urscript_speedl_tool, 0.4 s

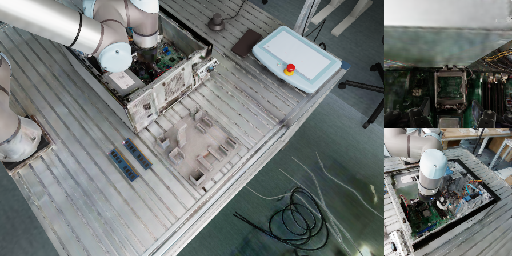R -165 722 572, -13 99 -11, -68 -1 73, 64. Camera 763, 0 89 46, 100 0 0

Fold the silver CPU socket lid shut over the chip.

speedl(in_tool([0.018, -0.001, 0.003, 0.00, 0.08, 0.00]), a=5)
rq_move(70)
